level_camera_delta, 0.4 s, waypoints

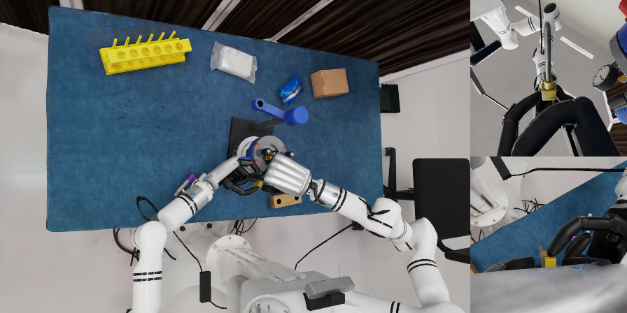R 418 764 -16, -29 90 -34, -86 -9 50, 30, tips -12 96 120, -29 121 146, -26 72 85, -38 80 64, -56 81 57. L 416 760 -16, 81 -55 -22, 43 29 85, 16, tips 21 98 107, 47 119 135, 41 79 83, 54 82 67, 68 86 54. Camera 967, 42 91 6, 91 -42 0

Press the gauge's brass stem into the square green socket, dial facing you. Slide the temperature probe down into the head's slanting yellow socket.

R500501501500501500470t502504493i501490497r500500500 L500500500500500500484t500500500i500499500
